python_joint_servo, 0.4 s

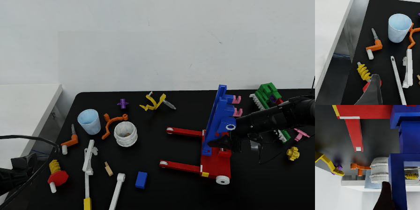R joints 1 113 -57 72 53 48, 359 -125 124, 16 77 -61, -98 21 0, 56. L joints 10 32 -32 -1 42 -1, 200 324 290, 78 11 -61, 14 -99 0, 69. Camera 20 25 635, 68 3 -73, -1 -100 -4
right.servo_j([0.015, 1.971, -0.999, 1.258, 0.929, 0.830])
right.gripper.move(0.056)
left.servo_j([0.171, 0.551, -0.552, -0.015, 0.732, -0.012])
left.gripper.move(0.069)

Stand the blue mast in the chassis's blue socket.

right.servo_j([0.013, 2.024, -0.982, 1.267, 0.876, 0.780])
right.gripper.move(0.015)
left.gripper.move(0.070)
